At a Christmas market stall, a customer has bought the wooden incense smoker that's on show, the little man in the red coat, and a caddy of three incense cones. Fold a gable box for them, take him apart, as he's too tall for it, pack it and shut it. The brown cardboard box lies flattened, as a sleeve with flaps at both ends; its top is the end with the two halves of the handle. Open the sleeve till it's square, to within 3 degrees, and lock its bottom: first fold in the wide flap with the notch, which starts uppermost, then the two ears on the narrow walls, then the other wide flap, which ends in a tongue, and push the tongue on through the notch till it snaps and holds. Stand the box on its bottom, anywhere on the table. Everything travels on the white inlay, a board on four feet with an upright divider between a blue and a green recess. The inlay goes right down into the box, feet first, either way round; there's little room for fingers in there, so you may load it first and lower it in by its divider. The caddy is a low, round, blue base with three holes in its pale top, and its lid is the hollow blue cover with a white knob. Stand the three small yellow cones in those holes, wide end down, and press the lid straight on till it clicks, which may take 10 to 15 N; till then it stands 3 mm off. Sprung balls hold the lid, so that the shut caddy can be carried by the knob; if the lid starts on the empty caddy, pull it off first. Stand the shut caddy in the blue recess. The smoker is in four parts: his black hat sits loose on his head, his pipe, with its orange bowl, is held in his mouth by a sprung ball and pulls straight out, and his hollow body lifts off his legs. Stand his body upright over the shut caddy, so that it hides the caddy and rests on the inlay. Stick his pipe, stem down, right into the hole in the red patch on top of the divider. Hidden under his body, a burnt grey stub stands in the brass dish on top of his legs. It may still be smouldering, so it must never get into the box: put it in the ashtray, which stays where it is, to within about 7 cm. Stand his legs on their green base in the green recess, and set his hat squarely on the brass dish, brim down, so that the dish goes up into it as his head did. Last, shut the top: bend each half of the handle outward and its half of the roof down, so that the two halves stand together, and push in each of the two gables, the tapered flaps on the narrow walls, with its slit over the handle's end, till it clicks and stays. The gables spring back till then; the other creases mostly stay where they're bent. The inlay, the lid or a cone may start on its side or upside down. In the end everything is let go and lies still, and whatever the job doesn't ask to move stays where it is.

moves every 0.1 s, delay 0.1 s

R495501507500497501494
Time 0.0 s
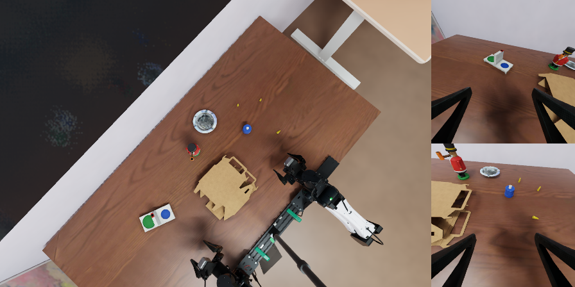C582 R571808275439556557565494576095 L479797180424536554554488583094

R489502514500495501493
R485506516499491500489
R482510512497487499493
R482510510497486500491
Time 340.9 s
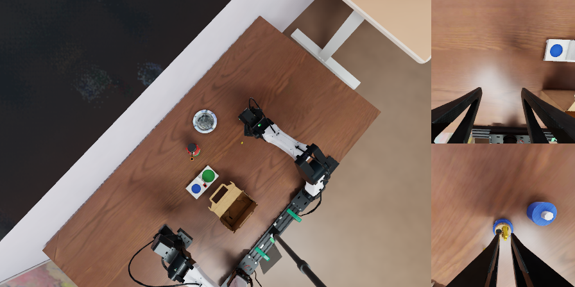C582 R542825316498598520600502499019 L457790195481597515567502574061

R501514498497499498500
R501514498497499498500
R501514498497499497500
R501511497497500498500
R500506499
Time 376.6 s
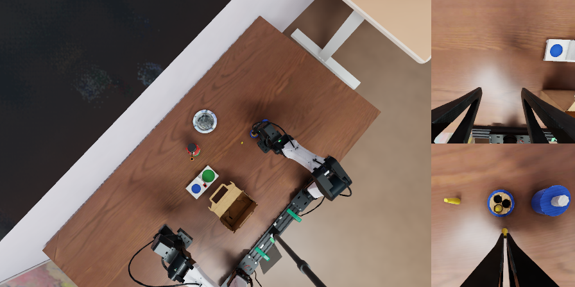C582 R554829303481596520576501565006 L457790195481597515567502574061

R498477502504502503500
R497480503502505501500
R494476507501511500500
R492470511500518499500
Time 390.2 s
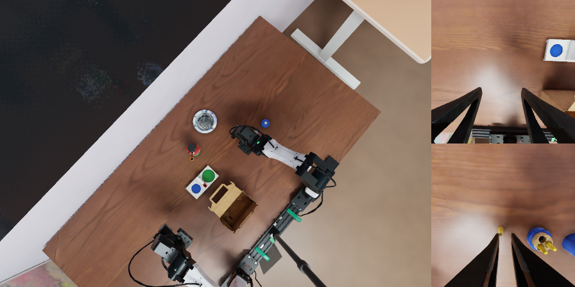C582 R531829301478596518562499579020 L457790195481597515567502574061

R496500496
R496500496
R497500497
R499500498
hold
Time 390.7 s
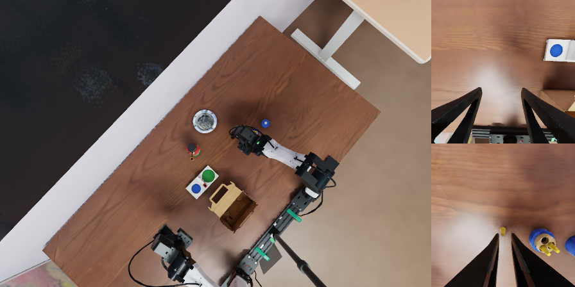C582 R531829300477596517561501579020 L457790195481597515567502574061

hold
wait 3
R499501500500500499500
R498503499
R498503499500500499492
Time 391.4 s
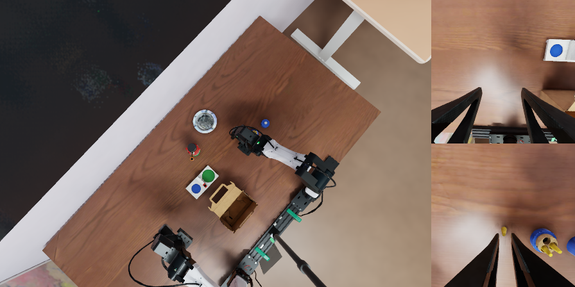C582 R531829299477596516560501580020 L457790195481597515567502574061

R499503500500500499492
R499501502
R499501502
R499501502
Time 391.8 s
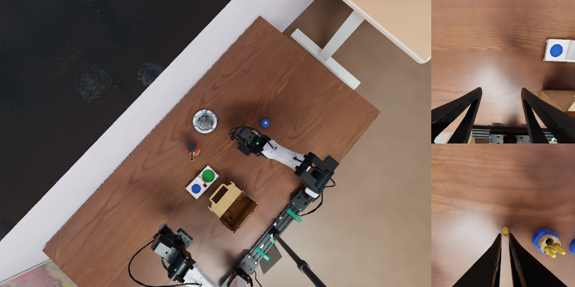C582 R530830299477596516560501580013 L457790195481597515567502574061

R499500502
R499500502500501500494
R498499502501501500494
R498498502
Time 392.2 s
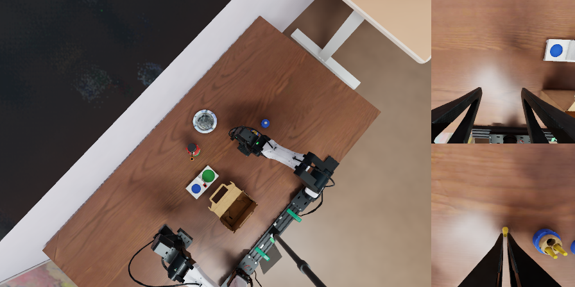C582 R531830299478596515560501580007 L457790195481597515567502574061

R498498502
R498498502
R498498502
R498498502
R498498502
R499498502
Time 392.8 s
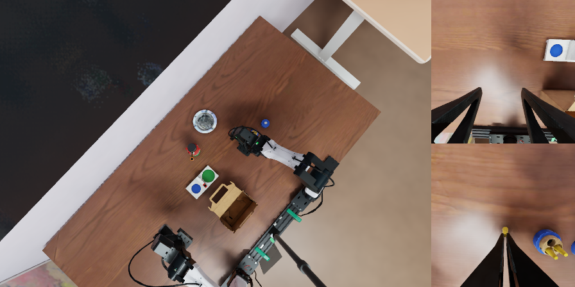C582 R530830299477596515560501580006 L457790195481597515567502574061

R500499502
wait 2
R501496500
R500492500500500501500
R500486500501500502500
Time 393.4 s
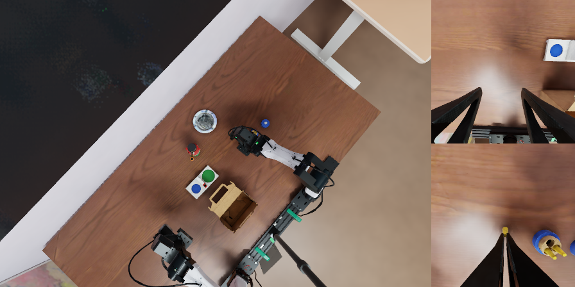C582 R530830299478596516560501580006 L457790195481597515567502574061

R500481500502500503500
R499476501503500505500
R498471502504500506500
R501470503502498504500
